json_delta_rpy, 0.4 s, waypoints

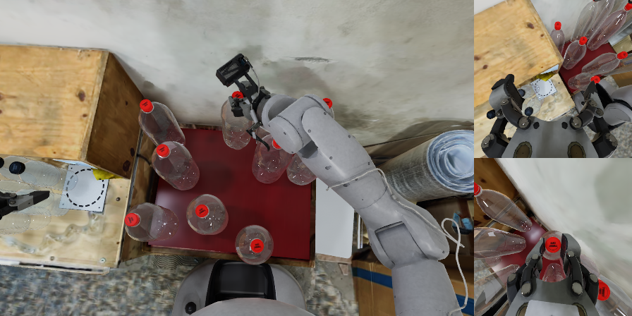R 572 57 328, 56 53 -64, 69 -72 0, 30. L 320 442 466, 66 -39 -64, -50 -87 1, 121. Camera 227 38 974, 27 1 -96, 5 -100 0

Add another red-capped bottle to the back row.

{"right": {"position": {"x": 1.6, "y": -3.5, "z": -5.2}, "rotation": {"roll": -0.2, "pitch": 0.1, "yaw": -0.3}, "grip": 0.14}, "left": {"position": {"x": 0.6, "y": -0.1, "z": 0.0}}}
